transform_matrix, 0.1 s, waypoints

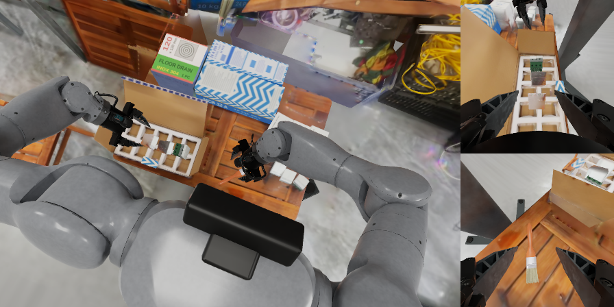R 219 50 63, -34 39 -85, 73 69 3, 68. L 193 372 126, 5 -57 -82, -100 -9 0, 66. Camera 71 18 1021, 19 7 -98, 38 -92 1
right matrix: -0.597 0.726 -0.342 0.219 0.610 0.688 0.393 0.050 0.521 0.025 -0.853 0.063; gripper: 0.068
left matrix: 0.071 -0.996 0.055 0.193 -0.818 -0.090 -0.568 0.372 0.570 -0.004 -0.821 0.126; gripper: 0.066

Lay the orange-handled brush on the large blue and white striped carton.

right matrix: -0.682 0.649 -0.337 0.225 0.577 0.760 0.297 0.027 0.449 0.008 -0.893 0.049
left matrix: 0.075 -0.996 0.053 0.193 -0.820 -0.091 -0.565 0.372 0.567 -0.001 -0.823 0.126; gripper: 0.067
